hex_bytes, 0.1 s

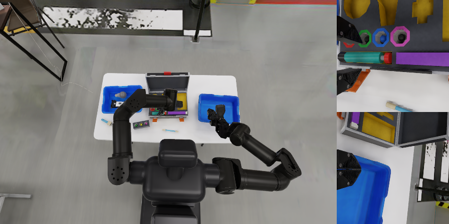R 285 1122 381, -11 70 70, 99 1 14, 0. L -78 1227 412, -27 96 0, 1 0 -100, 46. Camera 1330, 0 95 32, 100 0 0

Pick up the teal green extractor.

7F97F6809800800800FFF81C7FD864800800800904
